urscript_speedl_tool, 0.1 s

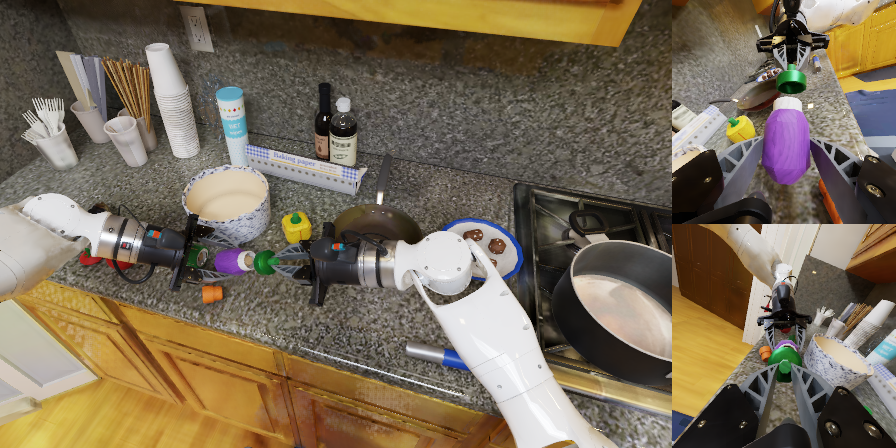R -106 546 431, -93 27 24, 15 -30 94, 13. L -205 594 468, 89 46 7, -12 36 -92, 50. Camera 668, 0 72 69, 100 0 0

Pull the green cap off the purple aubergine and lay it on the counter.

speedl(in_tool([-0.022, -0.040, -0.009, -0.05, -0.65, 0.38]), a=5) # right
rq_move(255) # right
speedl(in_tool([0.000, 0.000, 0.000, 0.00, 0.00, 0.00]), a=5) # left
rq_move(228) # left
